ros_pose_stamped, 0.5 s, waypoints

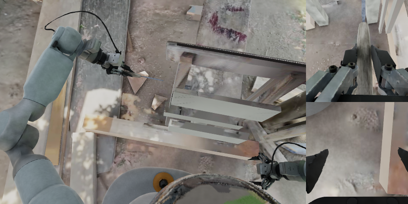R 199 -386 267, 0 41 -91, 100 -1 0, 92. L 554 189 445, 1 -70 -71, -98 13 -14, 19. Camera 125 52 1233, 36 3 -93, 9 -100 0
right_pose: {position: {x: 0.1985, y: -0.3861, z: 0.2672}, orientation: {x: -0.694, y: -0.689, z: -0.147, w: 0.148}}
right_gripper: {position: 0.0917}
left_pose: {position: {x: 0.5536, y: 0.1893, z: 0.4447}, orientation: {x: 0.589, y: -0.714, z: 0.294, w: 0.239}}
left_gripper: {position: 0.0189}

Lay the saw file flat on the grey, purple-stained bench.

right_gripper: {position: 0.0920}
left_pose: {position: {x: 0.6006, y: 0.1018, z: 0.4731}, orientation: {x: 0.591, y: -0.713, z: 0.292, w: 0.239}}
left_gripper: {position: 0.0000}
